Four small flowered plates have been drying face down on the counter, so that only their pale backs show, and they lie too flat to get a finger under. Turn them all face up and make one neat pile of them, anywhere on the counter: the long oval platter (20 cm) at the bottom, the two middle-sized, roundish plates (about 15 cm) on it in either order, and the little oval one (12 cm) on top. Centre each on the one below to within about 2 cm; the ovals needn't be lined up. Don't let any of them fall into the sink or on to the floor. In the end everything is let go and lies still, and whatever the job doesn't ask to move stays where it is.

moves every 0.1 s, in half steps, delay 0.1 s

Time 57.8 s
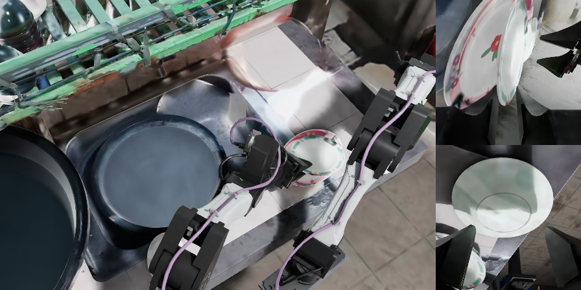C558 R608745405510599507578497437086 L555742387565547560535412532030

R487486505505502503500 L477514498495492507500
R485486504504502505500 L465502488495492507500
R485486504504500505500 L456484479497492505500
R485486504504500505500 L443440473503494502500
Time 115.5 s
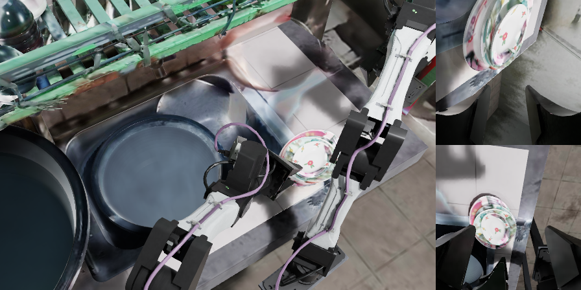C558 R596697408530593521561498421086 L542729377560550563536413534051

L410404489532494517524
L414426491528492522514
L429452494521492519514
L440470492513492519505
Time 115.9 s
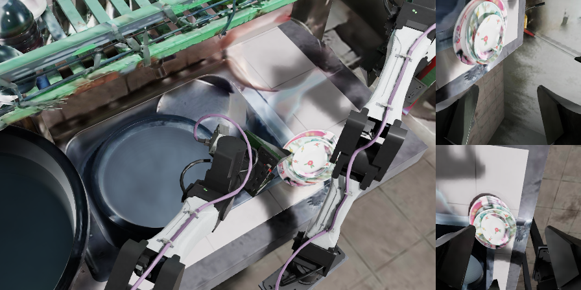C558 R596697408530593521561498421086 L532716376556543571541411522077

L459486493507494515500
L469492493504496512500
L474494492501496508500
L476492493501496506500
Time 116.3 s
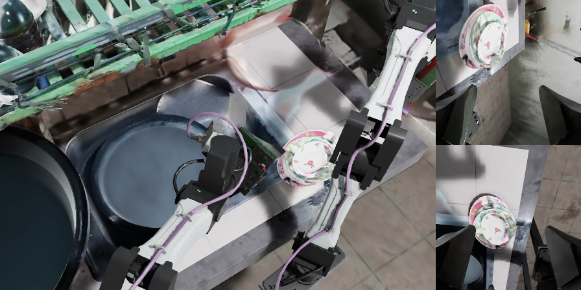C558 R596697408530593521561498421086 L530715375554543572544412520080

L477490494501496506500
L477488494501496506500
L477488494501496506500
L477486494502496504500
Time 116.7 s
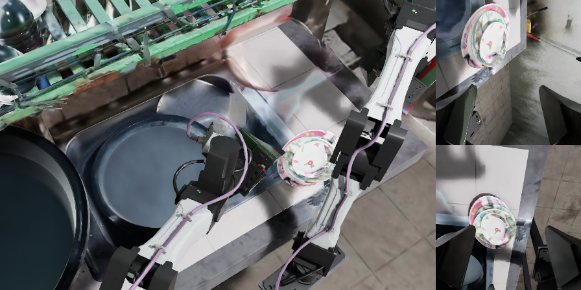C558 R596697408530593521561498421086 L529716375554544572545413520080

L478486497502496504500
L478486497502496504500
L478484497502496504500
L479484495502496504500
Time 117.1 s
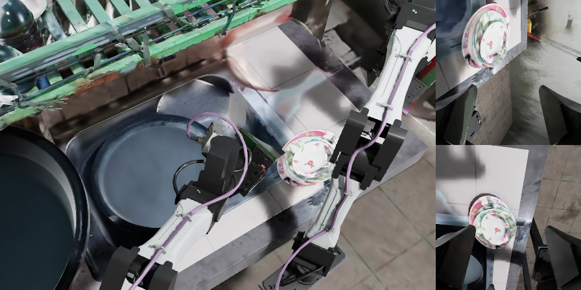C558 R596697408530593521561498421086 L529716375554544572545413520080

L479484495502496504500
L479486495502496504500
L479484495502496504500
L479486495502496504500
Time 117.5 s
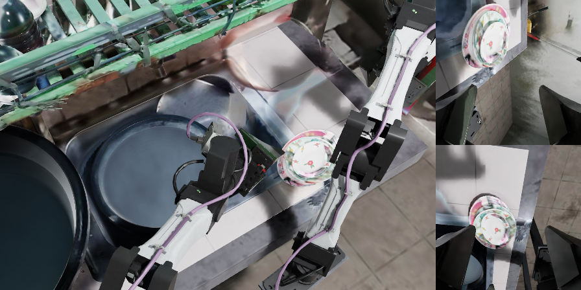C558 R596697408530593521561498421086 L529716375554544572545413520080

L479486495502496504500
L479484495502496504500
L479486495502496504500
L479484495502496504500
